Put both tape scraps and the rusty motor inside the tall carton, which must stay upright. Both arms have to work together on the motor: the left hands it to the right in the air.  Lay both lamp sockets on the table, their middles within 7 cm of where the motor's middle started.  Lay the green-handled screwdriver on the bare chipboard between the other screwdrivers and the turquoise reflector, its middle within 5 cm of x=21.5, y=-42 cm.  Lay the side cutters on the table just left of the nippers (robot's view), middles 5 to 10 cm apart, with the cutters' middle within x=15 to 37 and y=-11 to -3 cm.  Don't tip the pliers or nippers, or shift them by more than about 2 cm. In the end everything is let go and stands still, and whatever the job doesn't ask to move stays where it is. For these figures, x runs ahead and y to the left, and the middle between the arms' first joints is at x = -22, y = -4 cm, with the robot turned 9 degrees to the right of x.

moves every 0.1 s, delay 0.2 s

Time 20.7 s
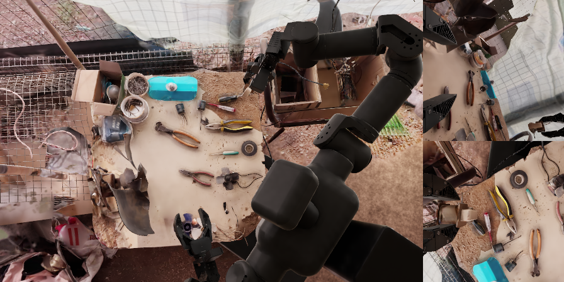C581 R535805354487598486408493539041e625712346 L473812238471520593588544518086e479734131

R565508504508489486490 L501496450501502492500
R562514507507489486490 L501497450501503492500
R553526512506492487490 L502498456501503492500
R545535516505493488490 L501499461500502493500
R531544514502497492490 L502500471500501495500
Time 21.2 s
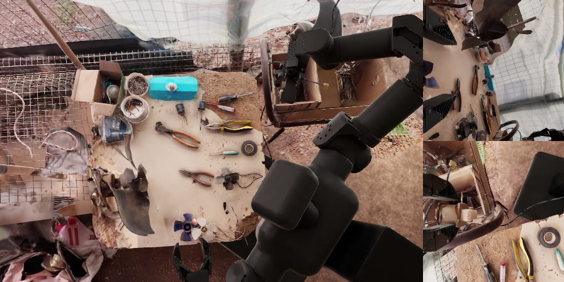C581 R566809355512599499402512518041e625693337 L474809213479521595595528515086e484725128

R519550511501500496490 L501500478500501497500
R513552509 L501500489
R512552508 L501501497
R509532505 L502500501
R507511503
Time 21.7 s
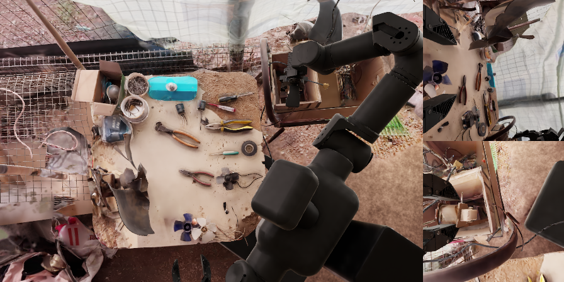C581 R576832361520598505403519512041e622703345 L474808201482522596597522513086e484725127

R504501505
R503500505
R504500504
R504500504
R504500504
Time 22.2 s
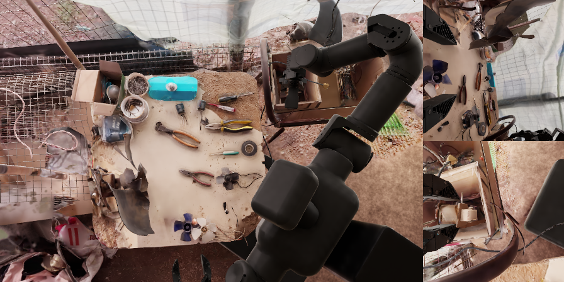C581 R577837361520598504403520512041e622709347 L474808201482522596597522513086e484725127

R503500503
R502500501
hold
R503520502
R505540505
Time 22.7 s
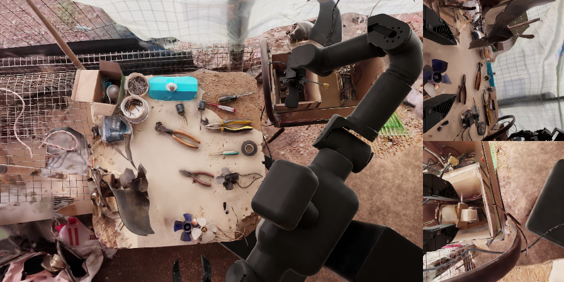C581 R578837362521598504403520513041e622710347 L475808202482522596597522513086e484725127

R507548502
R508546500
R508544499
R509544498
R509543498
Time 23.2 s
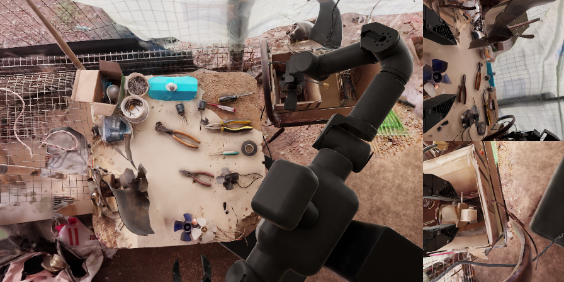C581 R581856365521598505403521513041e624727349 L475808202482522596597522513086e484725127

R510542498
R509541498
R509542498
R508540497
R507538498
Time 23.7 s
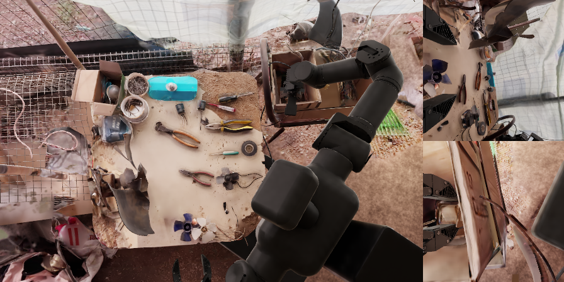C581 R586876365522598505403521513041e627746346 L475808202482522596597522513086e484725127

R505530499
R503523499
R501519500
R501518499
R499510499499500501514
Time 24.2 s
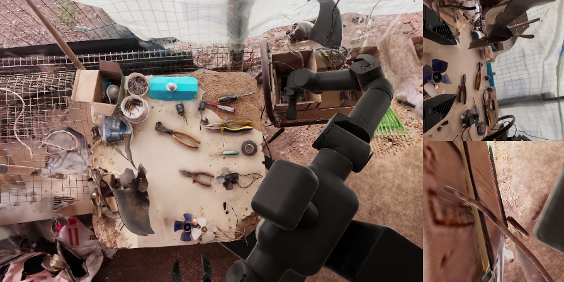C581 R591894364522598504403521513041e626762340 L475808202482522596597522513086e484725127

R498503499499500501512
R498500501500500500509
hold
R498501499
R499501498
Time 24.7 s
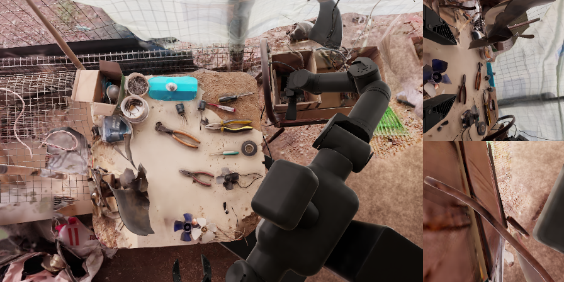C581 R592897364522598504403521513051e625765339 L475808202482522596597522513086e484725127

R499501498
R499501498
hold
hold
hold
hold
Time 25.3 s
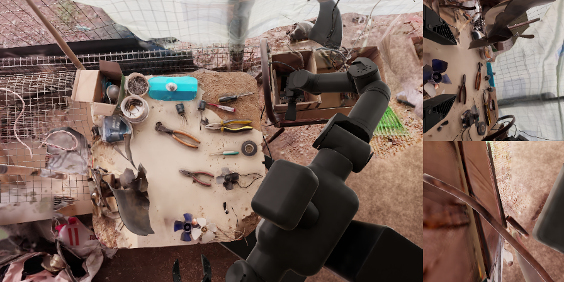C581 R591897364522598504403521513051e625764339 L475808202482522596597522513086e484725127

R498491500
R496482501
R495472503
R494466503
R491456502
R489449502
R488447502
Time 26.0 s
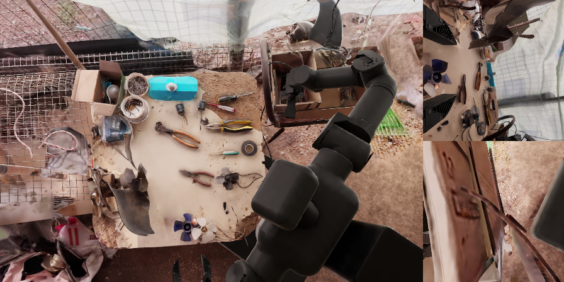C581 R588885364521598503403521513051e627754343 L475808202482522596597522513086e484725127

R489447501
R489445500
R489444501
R491443499
R491441498
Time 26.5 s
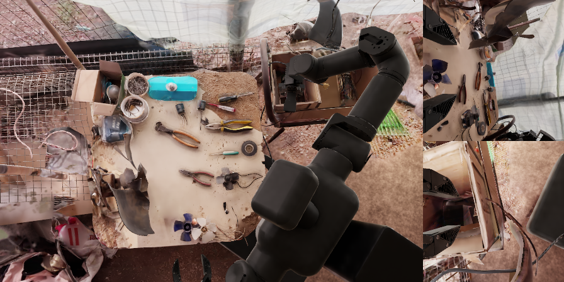C581 R581858363521598503403521514051e624728349 L475808202482522596597522513086e484725127

R493439496
R493437495
R486445494502502501485
R478454493502506503485
R463471490500510504489
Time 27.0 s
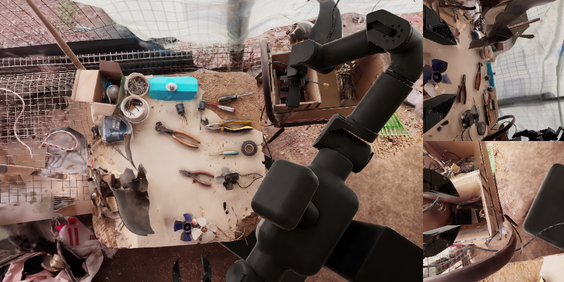C581 R577828359522598503403521514049e617699345 L475808202482522596597522513086e484725127

R453484490500514505500
R443498483499517507500
R440506479499519507500
R445508471498518507500
R468505476497511505500
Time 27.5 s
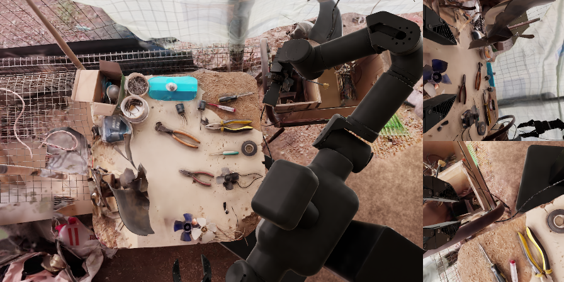C581 R556817354514599499409514539037e617702346 L475808202482522596597522513086e484725127

R475504477497510504500
R479503483499509503500
R476503469499511503500
R472503460499516505500
R479501469499509503500
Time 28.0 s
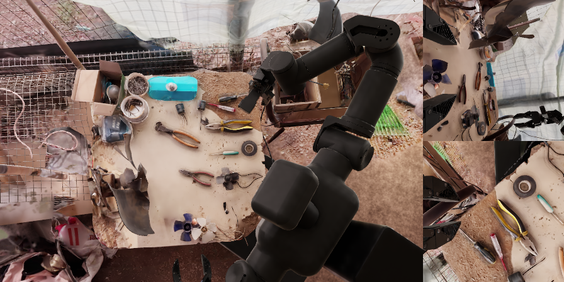C581 R539819343504600494421507561037e609716354 L475808202482522596597522513086e484725127

R480501463499511503500
R474501451499518505500
R469499440499520506500e447498501
R478499456499515504500e461497500
R476499452499517504500e459497497
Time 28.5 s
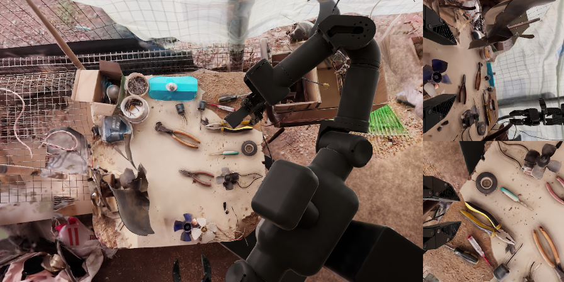C581 R528820324494600492438503579037e590716357 L475808202482522596597522513086e484725127

R473510453499519506500
R475520456499519506500
R485536467498518503500
R489546476498517503500
R497546486498516503500
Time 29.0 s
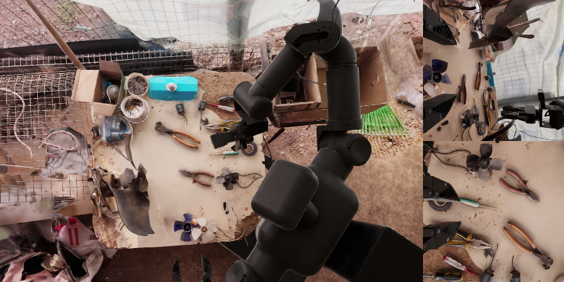C581 R513824302480598495469498595037e572719356 L475808202482522596597522513086e484725127

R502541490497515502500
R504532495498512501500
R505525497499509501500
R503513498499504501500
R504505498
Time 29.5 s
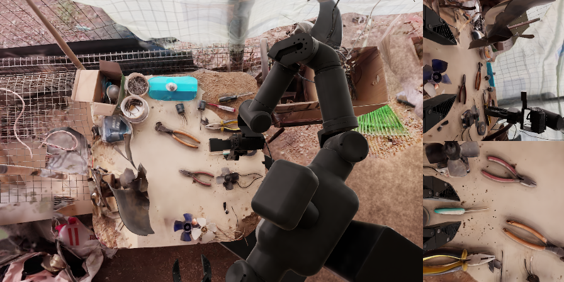C581 R509843297472596499495499600037e567735356 L475808202482522596597522513086e484725127

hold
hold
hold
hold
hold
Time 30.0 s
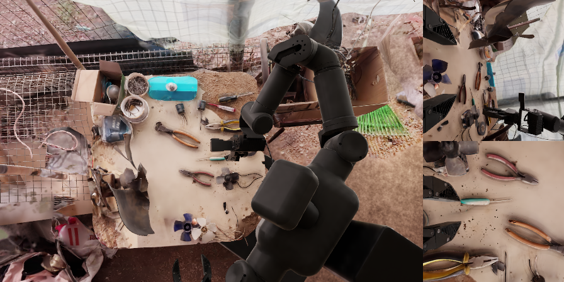C581 R510845297472596499497500600037e568737356 L475808202482522596597522513086e484725127

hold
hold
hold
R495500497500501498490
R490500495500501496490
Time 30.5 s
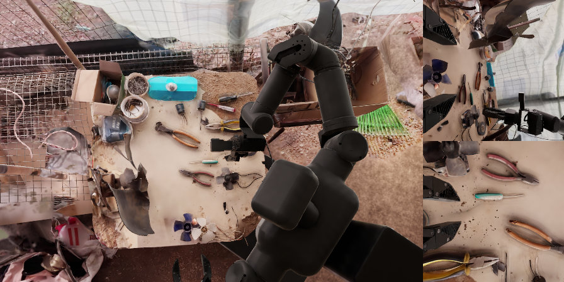C581 R510845297472596499497500600037e566737356 L475808202482522596597522513086e484725127

R482500491501500494493
R478501490501500492500
R479499490500500494500
R483499494501500496500
R491500497
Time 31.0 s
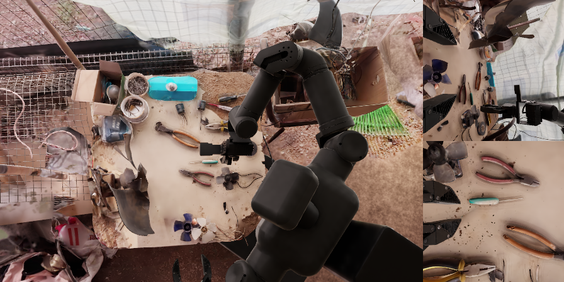C581 R505846293483599500499500600027e556737352 L475808202482522596597522513086e484725127

R495499499
hold
hold
R497493499500500499508
R496487498500501498508
R487477496500501498506
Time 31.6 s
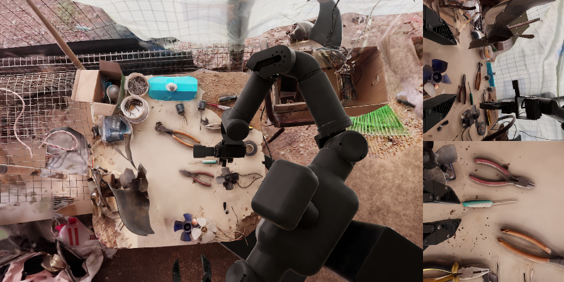C581 R502846292487599500499500600028e550736349 L475808202482522596597522513086e484725127

R483471494500500497500
R471482491500500497500
R464496488500500496500
R476513491500500496500
R489525496500501496500
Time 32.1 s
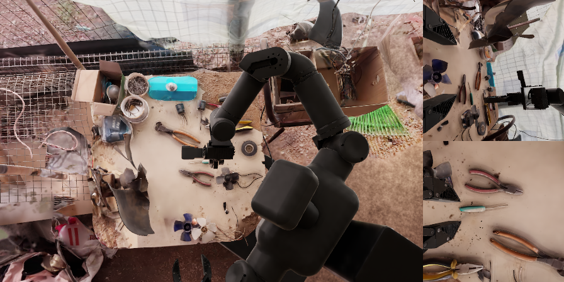C581 R494837289494600500501500600035e543731344 L475808202482522596597522513086e484725127

R500526499500501495500
R502519499500500497500
R501510499
R502504500e501508500
Re502506501
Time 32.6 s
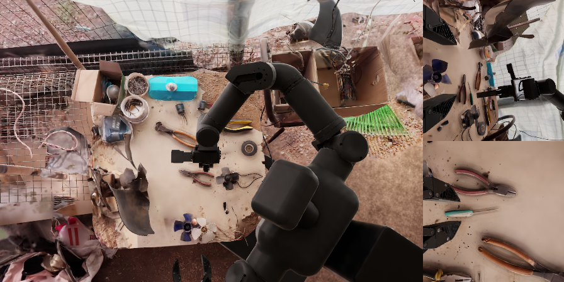C581 R490845287499600500501500600035e535735337 L475808202482522596597522513086e484725127

hold
hold
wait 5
R499508500
R499516499
R501521498
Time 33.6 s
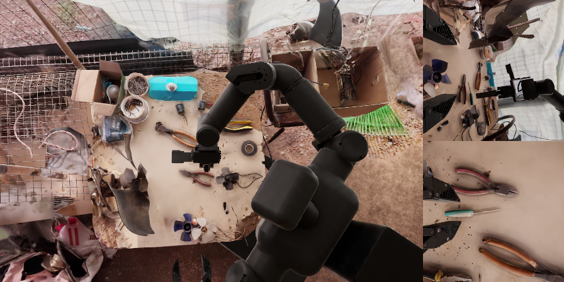C581 R490847287499600500501500600035e535737337 L475808202482522596597522513086e484725127

R502523498
R502519499e500519496
R502515498e502518497
R501508497499501499466
R501502499500500499466
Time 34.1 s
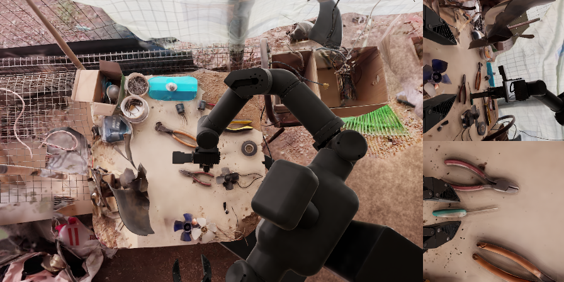C581 R489855287499600501501499600035e534743336 L475808202482522596597522513086e484725127

R500499498500500500477
R500500498500500500487
R500500498500500500487
R500500499500500500487
R500492499
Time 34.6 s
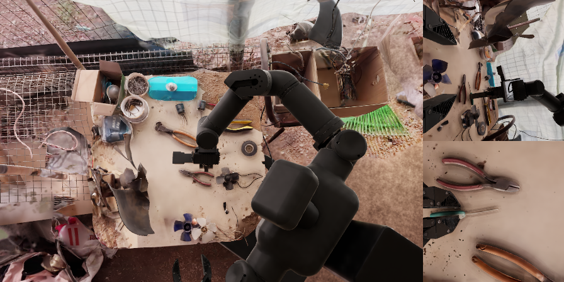C581 R490857287500600500502500600014e535745336 L475808202482522596597522513086e484725127

R500485499
R498477501
R498473502
R498477501
R498482501e505496505
R499490501e504501504
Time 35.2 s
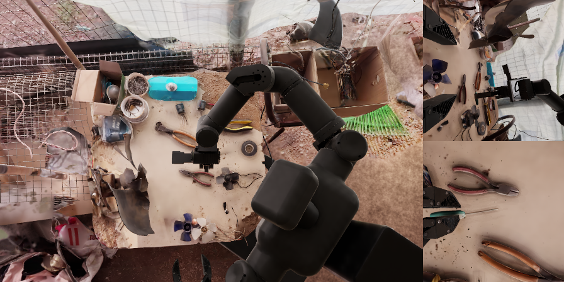C581 R490848286500600500502500600014e535741337 L475808202482522596597522513086e484725127

R499497500
hold
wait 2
R501496506
R502491512
R503483522500499500490
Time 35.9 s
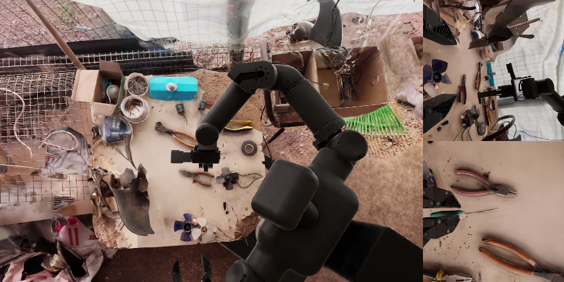C581 R490845287500600500502500600014e537740338 L475808202482522596597522513086e484725127

R503477529
R504479542500498501490
R506483551
R508491560501499501490
R509496563501498501490
